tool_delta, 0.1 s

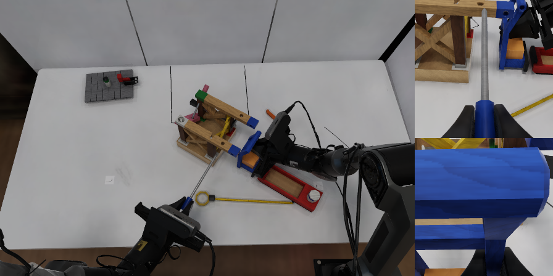R 108 798 351, -71 53 46, 55 0 84, 10. L -62 692 160, 47 46 76, 86 -3 -51, 13. Camera 861, -2 90 43, 100 2 0

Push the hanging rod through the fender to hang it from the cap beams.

R505500503500503500490 L494521520498494505487
